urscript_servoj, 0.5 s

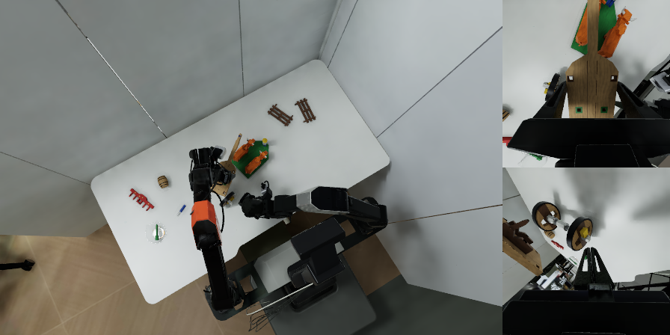R joints 61 130 -78 -2 -15 120, 283 109 85, 46 42 -78, -76 -26 -59, 0. L joints -19 131 -118 57 -22 23, 415 114 149, 9 -45 -89, -73 -64 25, 80. Camera 119 148 1462, 20 -10 -98, -46 -89 0
servoj([1.0682, 2.2734, -1.3665, -0.0317, -0.2609, 2.1016]) # right
rq_move(255) # right
servoj([-0.3386, 2.2921, -2.0581, 0.9960, -0.3848, 0.4049]) # left
rq_move(40) # left

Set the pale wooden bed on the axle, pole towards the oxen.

servoj([1.0688, 2.2673, -1.3658, -0.0318, -0.2615, 2.1016]) # right
servoj([-0.3833, 2.3026, -2.0709, 1.0591, -0.2139, 0.6988]) # left
rq_move(149) # left
